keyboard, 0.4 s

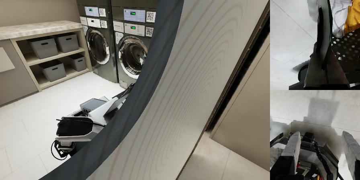R -22 724 365, 32 95 0, -57 19 -80, 60. L 198 857 1115, 3 99 -11, 18 -12 -98, 3. Camera 1182, 0 59 81, 100 0 0

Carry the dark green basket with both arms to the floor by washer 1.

R> a1 L> d2 w1 x3
